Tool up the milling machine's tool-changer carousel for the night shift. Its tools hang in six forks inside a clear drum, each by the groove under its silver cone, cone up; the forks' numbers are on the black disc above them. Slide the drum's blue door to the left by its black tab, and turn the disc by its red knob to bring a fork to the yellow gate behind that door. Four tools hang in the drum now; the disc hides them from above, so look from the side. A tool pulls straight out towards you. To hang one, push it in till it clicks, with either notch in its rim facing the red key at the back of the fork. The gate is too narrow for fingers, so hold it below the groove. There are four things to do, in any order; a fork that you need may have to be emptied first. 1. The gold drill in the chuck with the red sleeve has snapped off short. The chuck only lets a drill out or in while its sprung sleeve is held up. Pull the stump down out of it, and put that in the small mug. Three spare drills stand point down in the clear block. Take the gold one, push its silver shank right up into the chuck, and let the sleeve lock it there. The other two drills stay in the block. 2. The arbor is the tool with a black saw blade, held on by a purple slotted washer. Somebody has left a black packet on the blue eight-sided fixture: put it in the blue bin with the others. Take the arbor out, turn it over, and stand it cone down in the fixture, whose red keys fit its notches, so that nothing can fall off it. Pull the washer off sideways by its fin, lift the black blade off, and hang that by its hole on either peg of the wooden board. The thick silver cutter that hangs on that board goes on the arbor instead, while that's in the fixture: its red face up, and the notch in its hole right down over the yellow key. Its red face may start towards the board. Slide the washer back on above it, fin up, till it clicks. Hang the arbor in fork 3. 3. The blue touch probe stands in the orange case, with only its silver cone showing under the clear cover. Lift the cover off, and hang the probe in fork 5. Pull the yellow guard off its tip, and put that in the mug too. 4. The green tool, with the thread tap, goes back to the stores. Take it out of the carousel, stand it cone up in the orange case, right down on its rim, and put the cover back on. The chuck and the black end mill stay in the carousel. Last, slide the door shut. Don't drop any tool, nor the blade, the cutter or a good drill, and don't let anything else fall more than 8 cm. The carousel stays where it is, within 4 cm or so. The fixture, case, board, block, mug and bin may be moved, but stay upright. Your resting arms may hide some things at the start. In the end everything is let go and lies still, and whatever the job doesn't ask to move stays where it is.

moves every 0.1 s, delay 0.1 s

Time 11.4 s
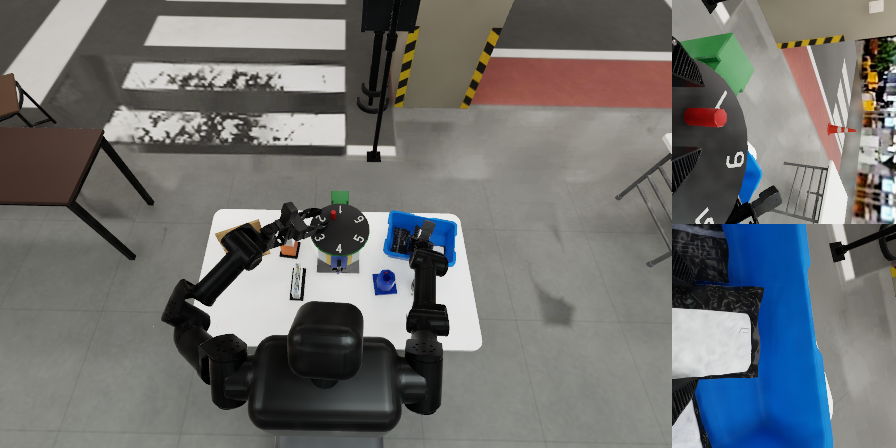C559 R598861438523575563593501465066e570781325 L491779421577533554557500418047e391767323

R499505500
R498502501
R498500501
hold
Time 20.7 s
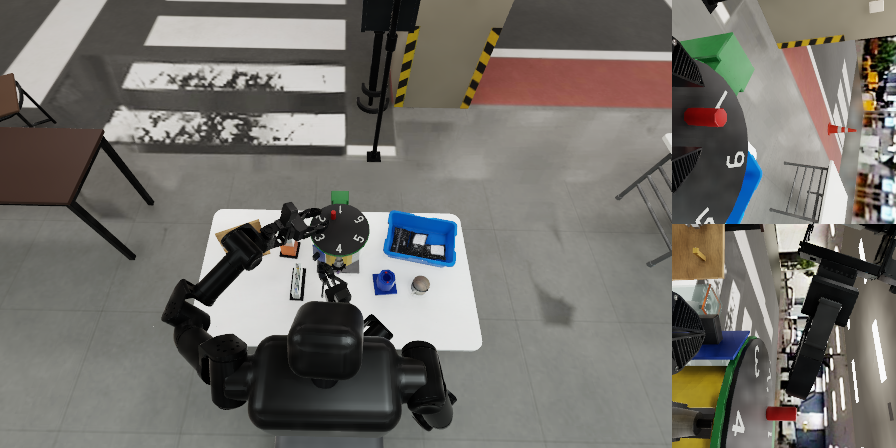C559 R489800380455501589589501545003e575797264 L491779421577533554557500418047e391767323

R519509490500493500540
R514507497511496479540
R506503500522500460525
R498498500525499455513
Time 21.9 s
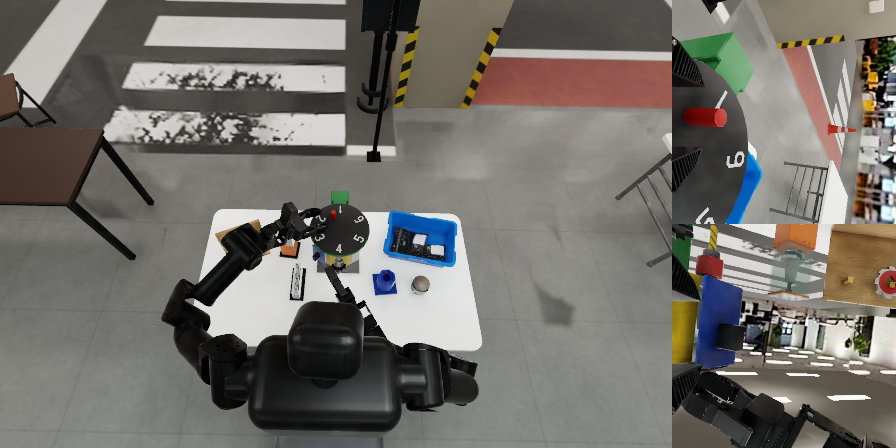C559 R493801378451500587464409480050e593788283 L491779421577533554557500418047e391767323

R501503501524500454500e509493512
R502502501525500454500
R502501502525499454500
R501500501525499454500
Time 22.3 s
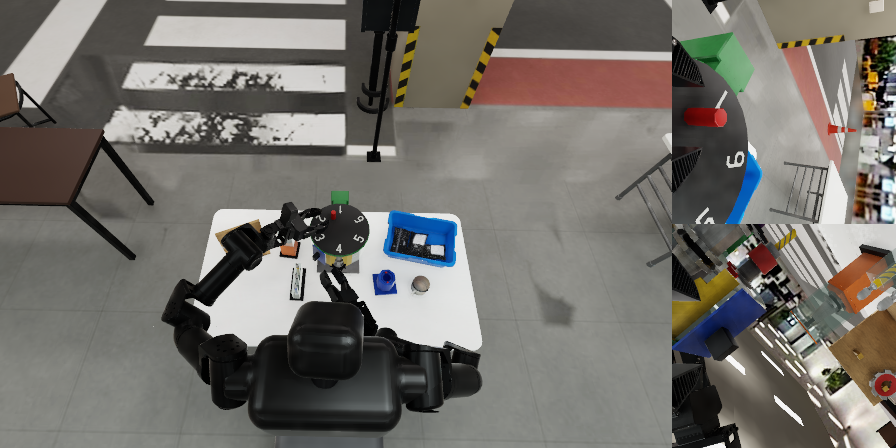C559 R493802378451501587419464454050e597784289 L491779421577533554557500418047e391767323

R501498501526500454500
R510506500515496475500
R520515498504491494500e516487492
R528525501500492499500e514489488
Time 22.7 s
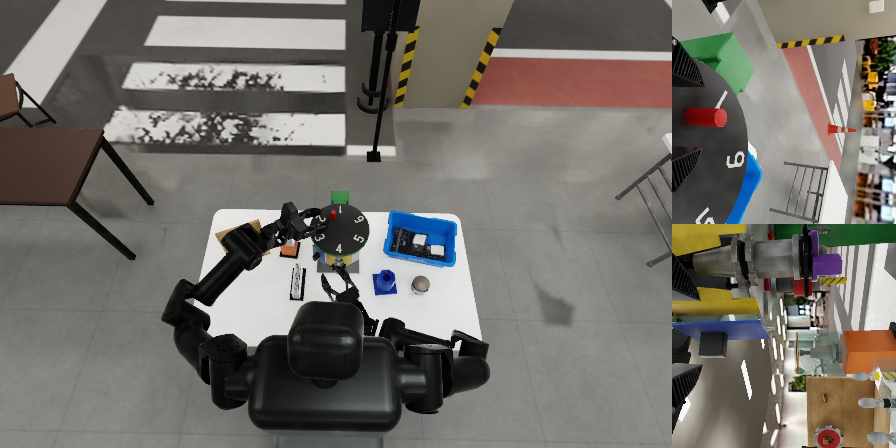C559 R496804377445499583417499445050e602779292 L491779421577533554557500418047e391767323

R529526505500493500500
R518516505500496499500
R516515508500498499500
R513512509500496500500
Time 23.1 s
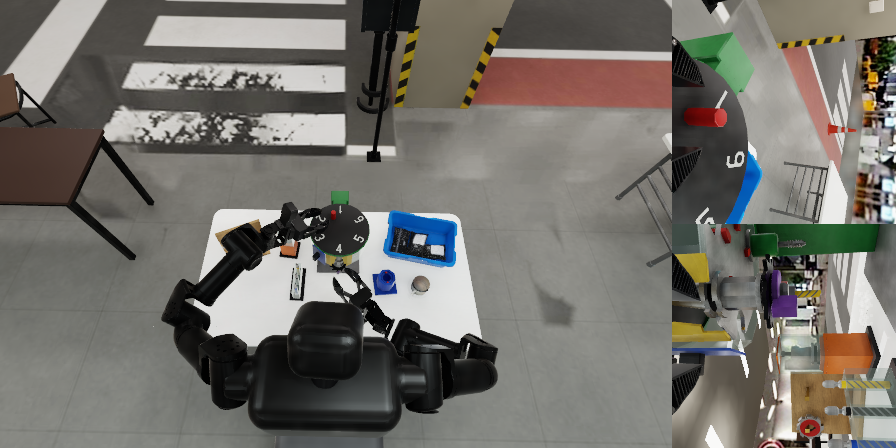C559 R503812379438499579421499438050e605777290 L491779421577533554557500418047e391767323

R516515512500496499500
R510507508
R508505508501499500500
R505504508501498501500
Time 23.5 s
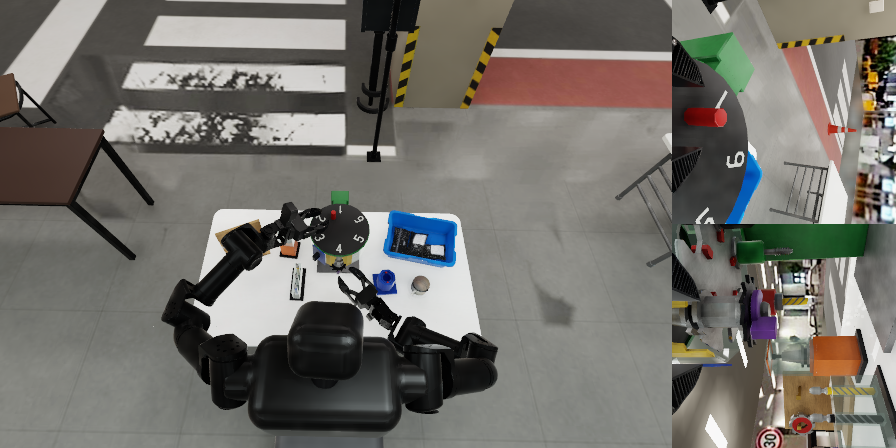C559 R508817382435500576424499435050e605777291 L491779421577533554557500418047e391767323

R507505509500498500500
R505503507
R505502507501499500500
R504503506
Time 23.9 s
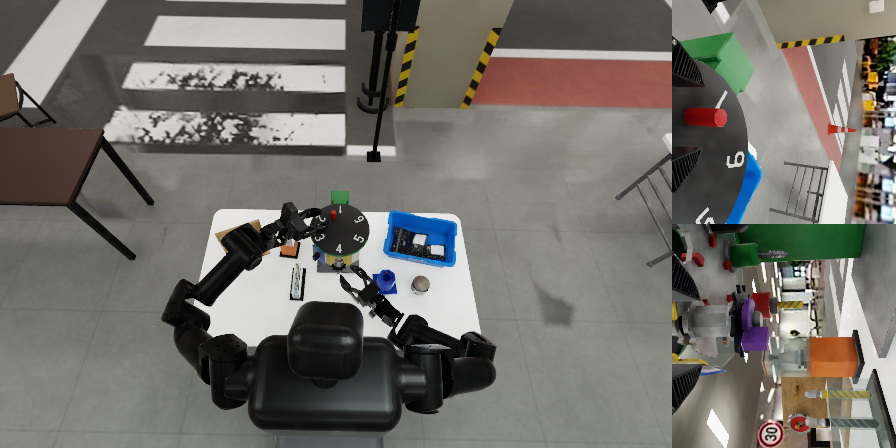C559 R509819384433500574426499433050e604777292 L491779421577533554557500418047e391767323

R505503507500499500500
R504502506
R503500505
R501499502
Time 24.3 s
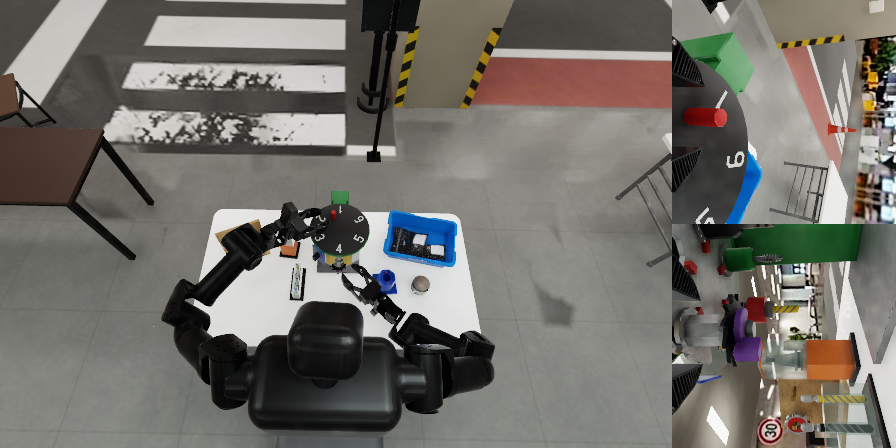C559 R511820386432500574426499432050e604778293 L491779421577533554557500418047e391767323

R501498501
R501498501
R500498501
R500498501
R501498501
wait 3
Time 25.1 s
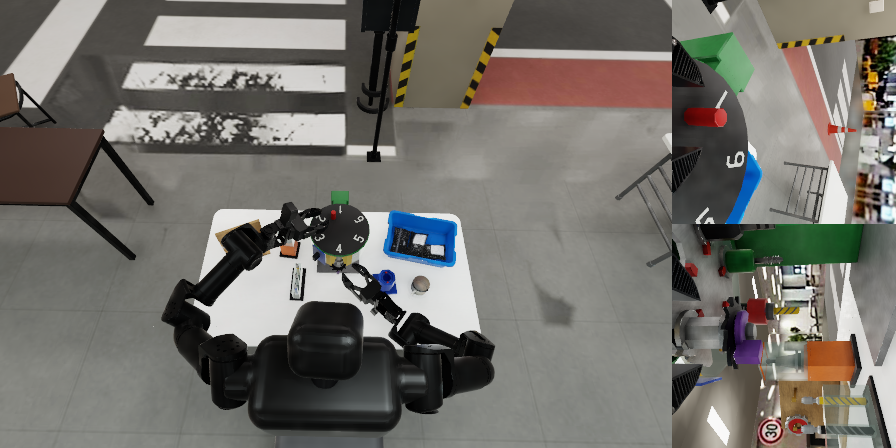C559 R511820386432500574426499432050e603778294 L491779421577533554557500418047e392768323

hold
R492500509500499500500 L507503504
R484501518 L514506509
R480500522 L518507511
R481500522 L517506512
R485500518 L514505510
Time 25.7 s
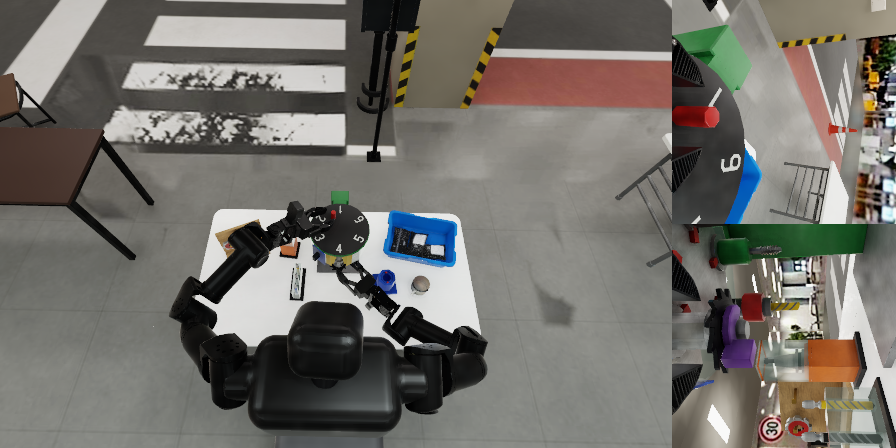C559 R504820394432500573427499432050e599781298 L497782425577533554557499418047e396769326

R489500513 L512504508
R494502508 L508503506
R496501505 L505501503
R499501502500499500468 L502500502500500501465
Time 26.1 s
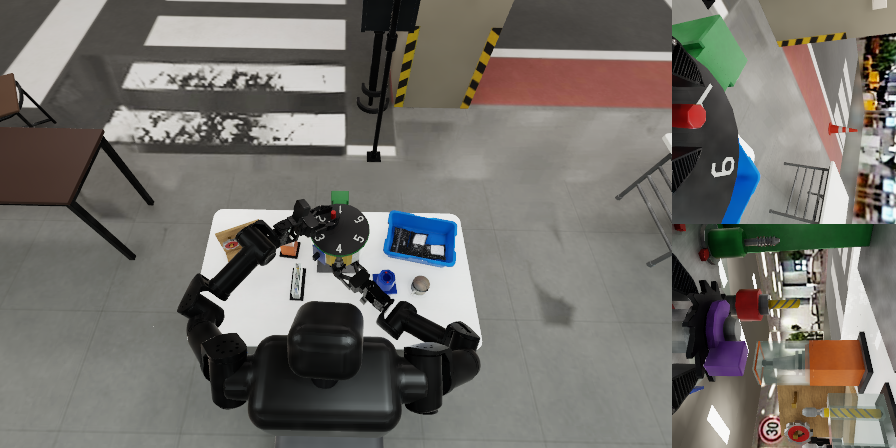C559 R500820398431499573427499431047e595782301 L501784428577534554557499418044e400770329

R500501501500499500468 L501498501500500501465
R500501501500500500475 L500499501500500500473
R500501500500501500487 L499499501500500500489
R500501500500500500487
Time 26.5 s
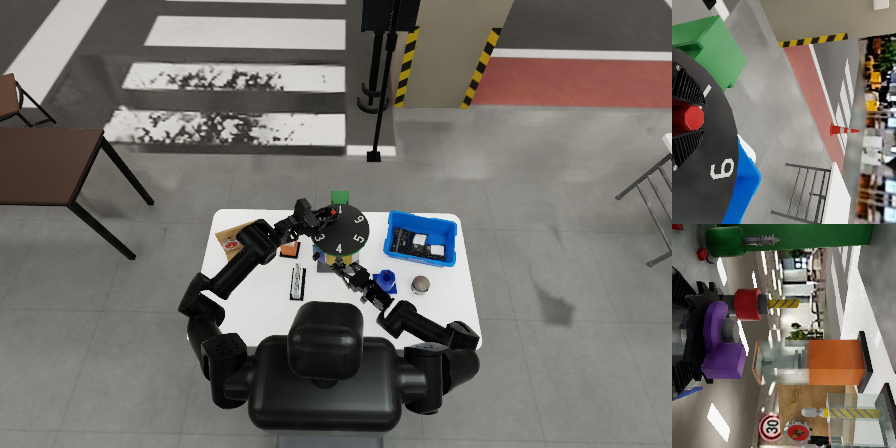C559 R501820398431499573427499431032e595782301 L501784428577534554557500418018e400770329

R500501500500500500487
R500501493
R499500487 L500499500500500500506
R499500482
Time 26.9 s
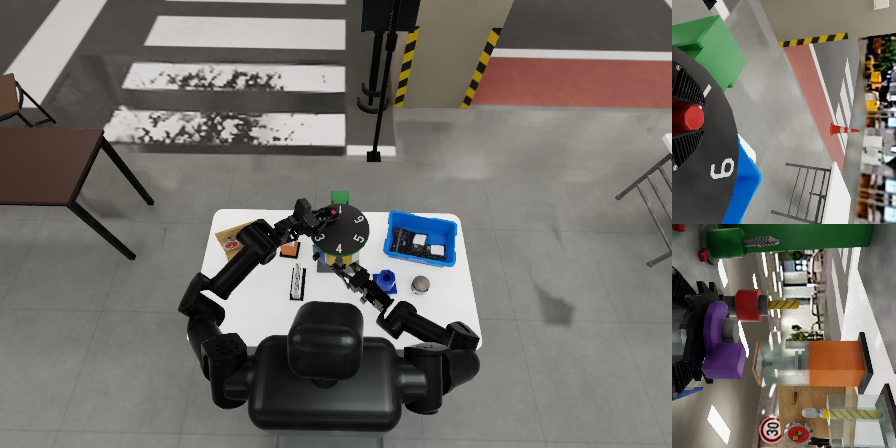C559 R501820396432499573427499432032e596782300 L501784428577534554557499418018e400770329

R498500481
R498500476
R498500472
R498500469
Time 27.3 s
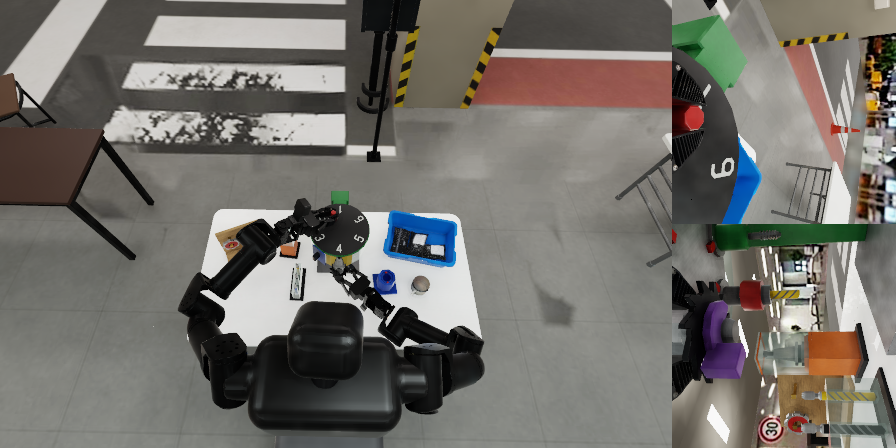C559 R501821386432500573427500432032e599781295 L501784428577534554557499418018e400770329

R497497470
R503496474500507501490 L493500495500496500500
R509497477500514501490 L486500491500492500500
R513496482500516501490e500505475 L485500485500492500500
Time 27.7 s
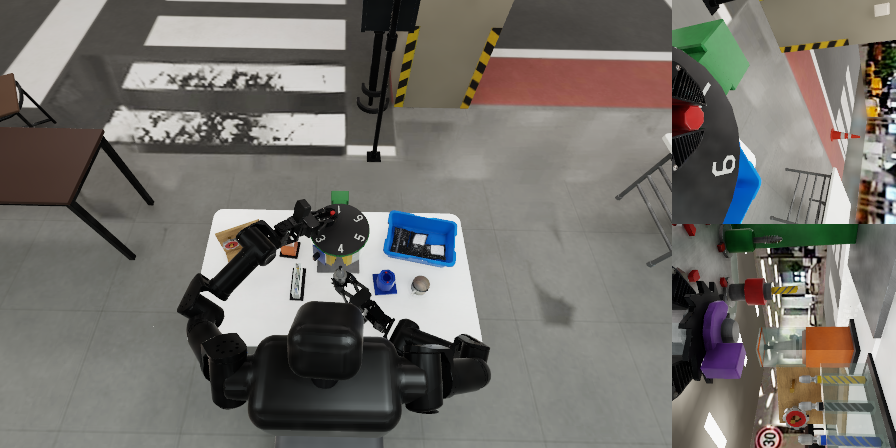C559 R504821377443500582418500443032e601781288 L497784426573534559563500423018e398771326

R517495488500517501490e499505477 L487500483500491499500
R511494496489510521490 L490500481500491499500
R500495498480502541490 L493500480500491500500
R500496500478501547490 L497500479500492500500
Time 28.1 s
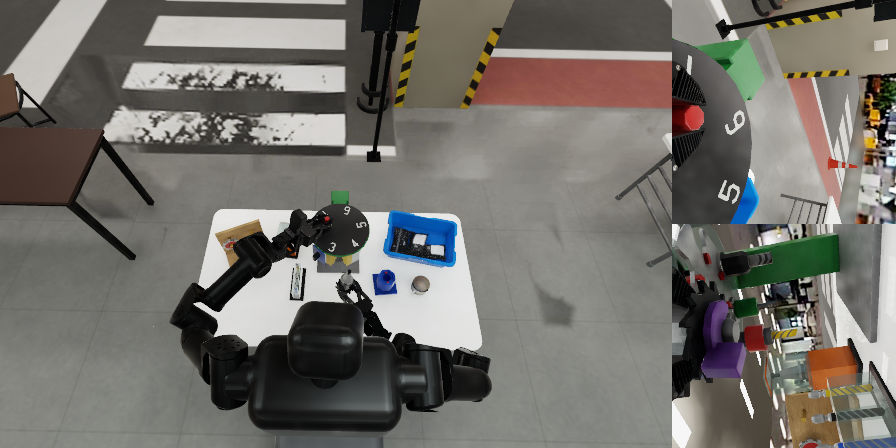C559 R508820375452501588417467455032e600783282 L494784420565534568572499431018e395774320

R500499499477500547490 L500500478500492500500
R498497498477500547490 L504500479500491500500e507517487
R497494498478500547490e496503485 L507500480500491500500e512519488
R498492499478500547490e498501484 L511500482500491499500
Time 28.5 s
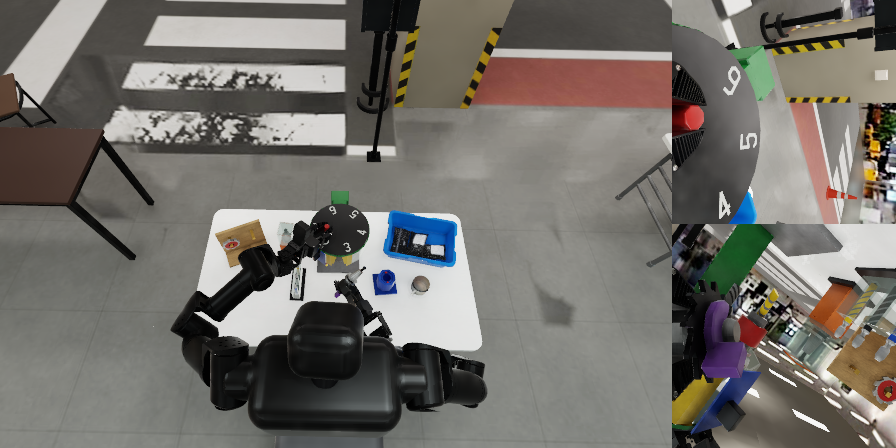C559 R508822375452502588469406485032e598786277 L495784411553534577582500443018e398780315

R500492501478501547490 L514500482500492499500
R501491502478501547490 L513500487500495499500
R501492502478501547490 L512500490499498499500
R502492502479501546490 L507500495
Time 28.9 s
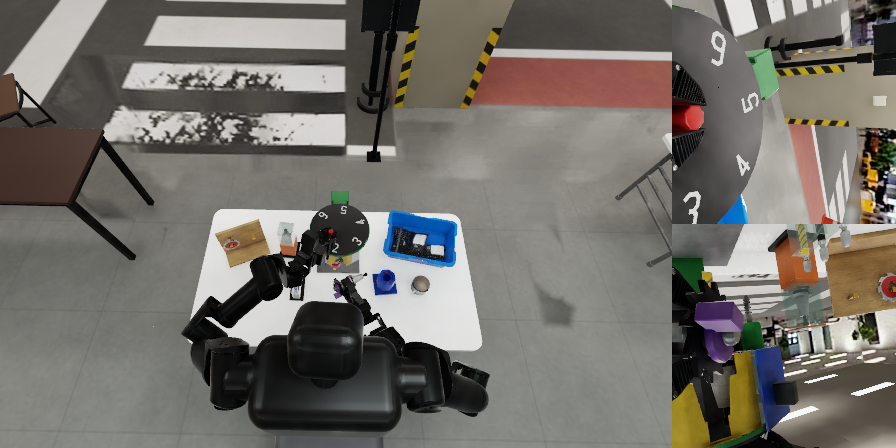C559 R508821375452502588529406518032e597786273 L498784408547534581586500450018e402784314

R501494502478501546490 L504500497
R502496502477501547490 L503500498
R502496502478501547490 L503500498
R502498502478501546490 L503500498
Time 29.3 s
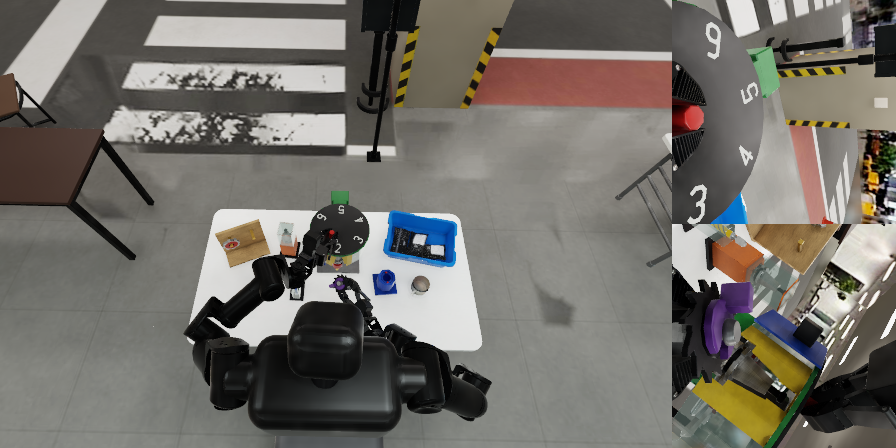C559 R508821375452501588579457543032e595787270 L498784408547534581587500450018e403785314

R502498501477500546490e481511484 L503500498
R514496502488508527490e484507480 L503500498
R527494504498517507490 L502500499
R530493506501519500490
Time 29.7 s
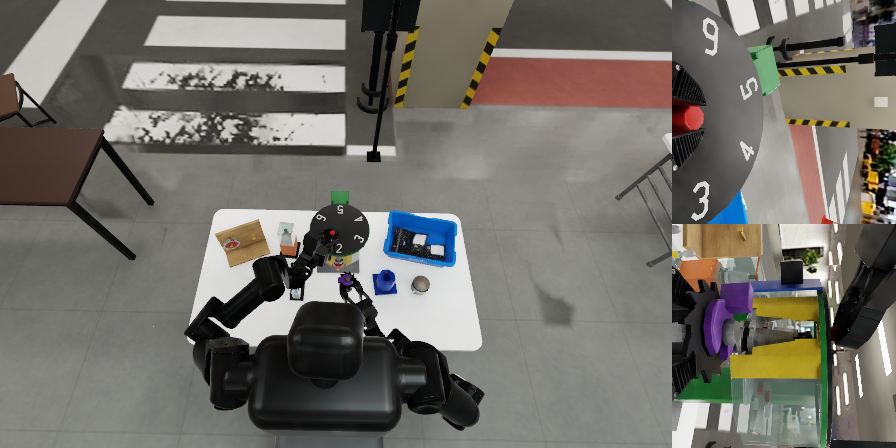C559 R513821376463502593593501537032e590790264 L499784407548534581586499450018e403785314

R529492507501518500490
R530493510501517500490
R530493511501517501490
R530493513501518501490
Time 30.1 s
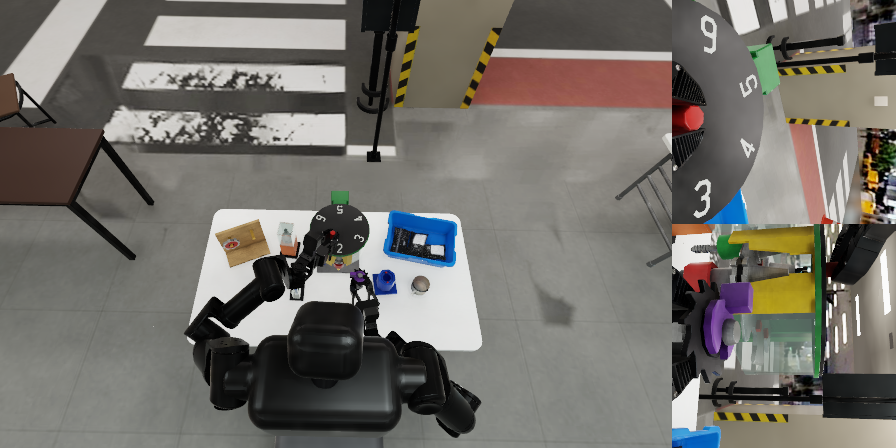C559 R526820380488502599599501512032e586791260 L499784407548534581586499449018e403785314

R530494513501518500490
R529494513501518500490
R529496513501518500490e475510500
R527496513501518500490e474511503
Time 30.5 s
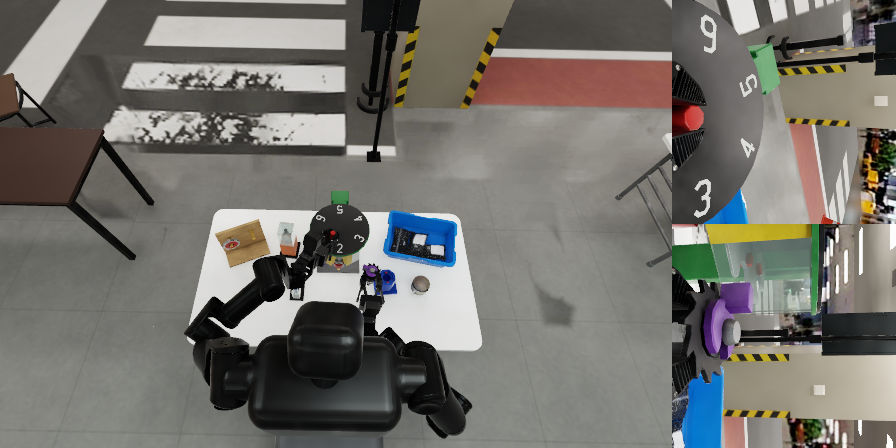C559 R538819385514502599599501486032e578795260 L499784407548534581586499449018e403785314

R528498511501519500490
R525498511501518499490
R522499510501517500490
R514498507501510500490
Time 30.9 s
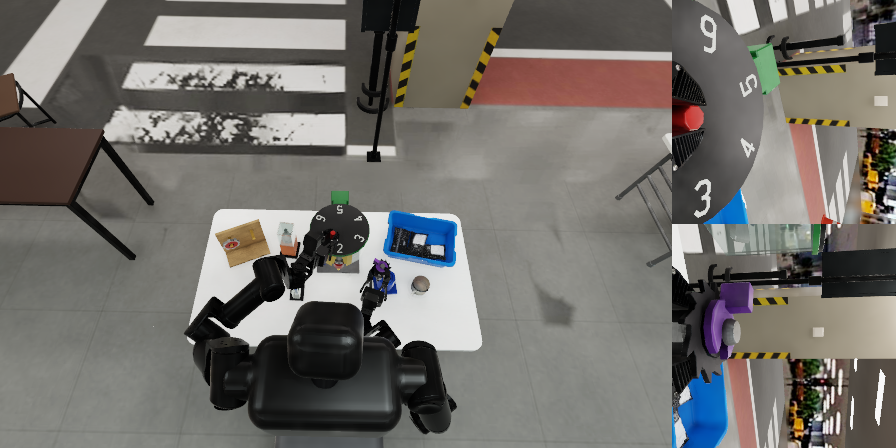C559 R548820389540502592592501460032e569798264 L499784407548534581586499449018e403785314

R511498506501509499490e499503517
R513499505501511499490e500503521
R509498507501509500490
R505499504501506500490
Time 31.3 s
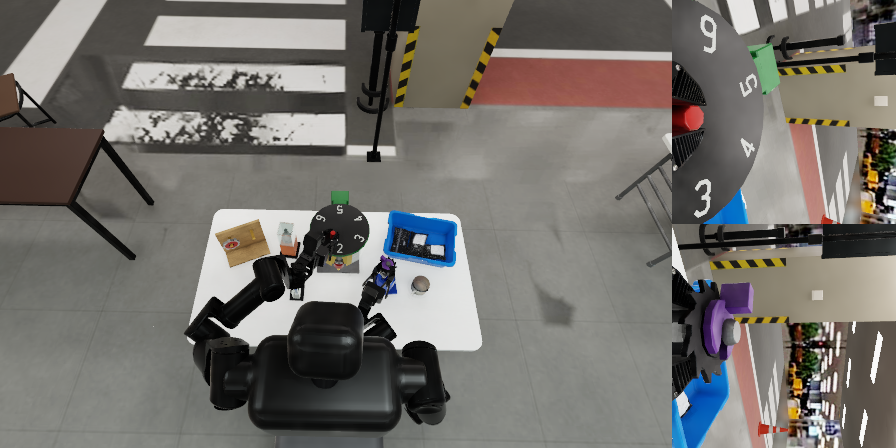C559 R553820390552502585585500448032e566800269 L499784407548534581586499449018e403785314

R505499503501506500490
R507498503501507500490e502501516
R507497504501507500490e503500518
R506497505501506499490
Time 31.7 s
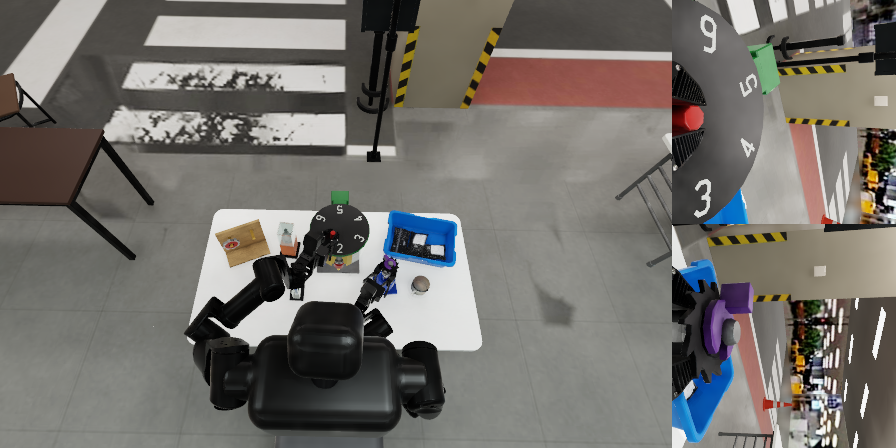C559 R556821391560502580580500440032e564801274 L499784407548534581586499449018e403785314

R505500503501507500490
R503499502501504500490
R502496502
R501496501e504499504
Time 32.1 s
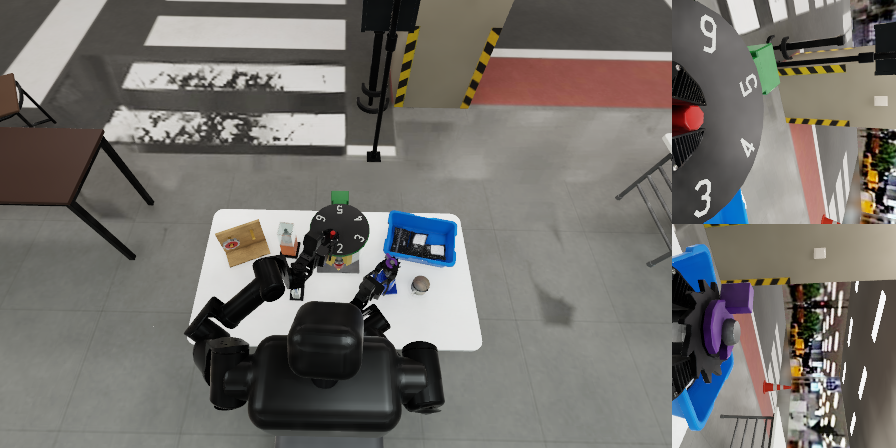C559 R557822392565502576576501435032e562801277 L499784407548534581586499449018e403785314

R500496501
R499496502
R499497501
R499498501
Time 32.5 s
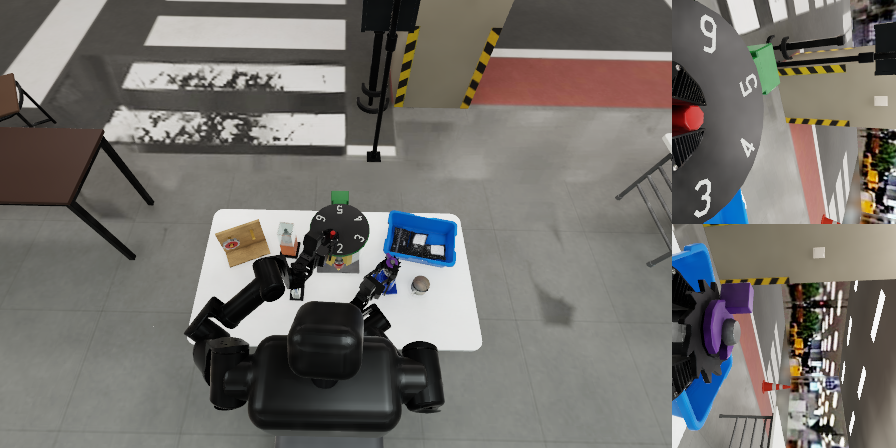C559 R557821392565502576576501435032e563801277 L499784407548534581586499449018e403785314

R500498500
hold
hold
hold
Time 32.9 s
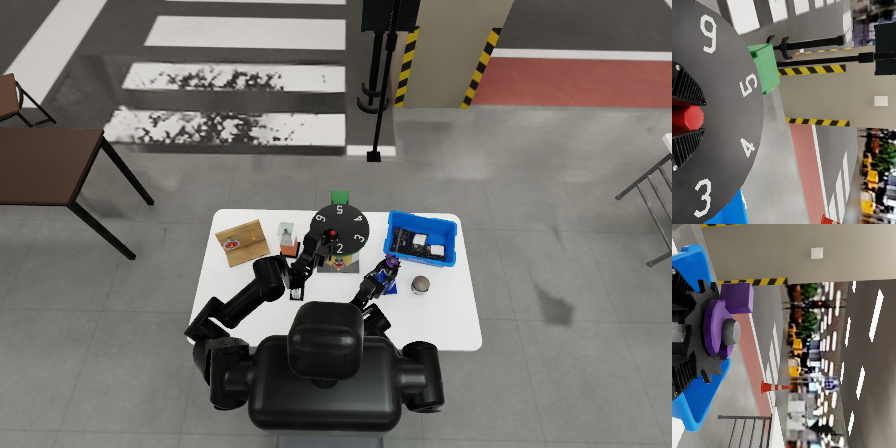C559 R557821392565501576576501435032e563801278 L499784407548534581586499449018e403785314

hold
R500509500 L500500500500500500531
R500518500499500500490 L500500500500500500531
R499525500 L498501500501499501525
R500526500 L498501500501499501510
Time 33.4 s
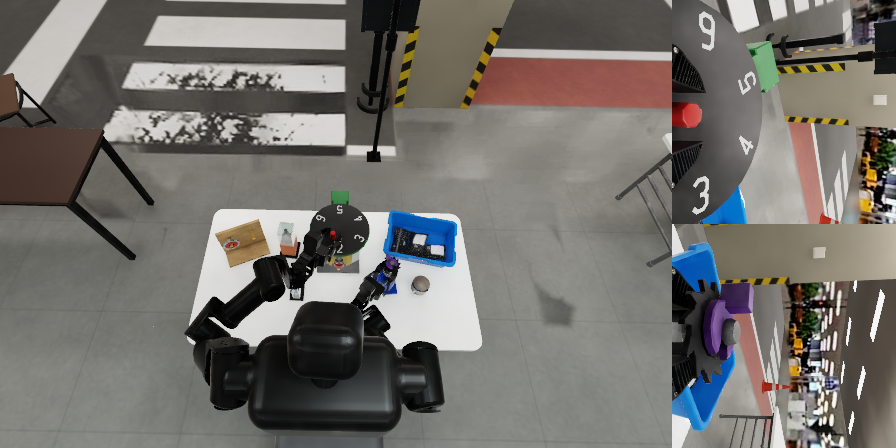C559 R558826392565502576576501435032e561801279 L500783407548533581586499449046e403785314

R500528500 L494495493
R500527501 L490490488
R499517501e498499513 L492491491
R499510501e503499511 L493492492
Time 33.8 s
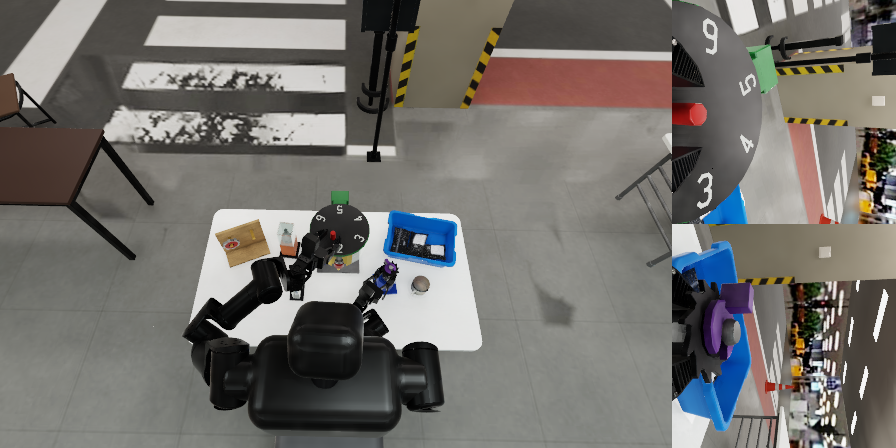C559 R558836392565502576576500435032e558801282 L498781403548533581586499449047e401785312

R499506501 L492492490
R499507500 L492491491
R500505500 L494495494
R500506501 L496498498
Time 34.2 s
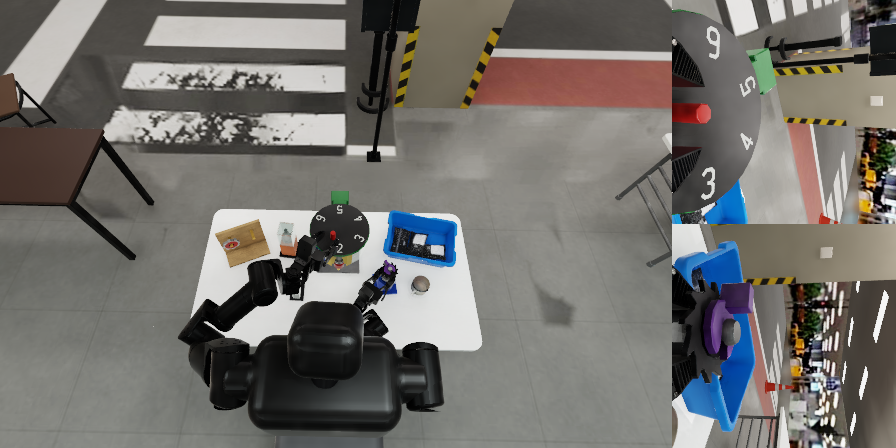C559 R558838392565502576576500435032e558801284 L496778400548533581586499449047e400784311

R500507500 L498500500
R499507500
R499507500e500499509
R499508501e500499510
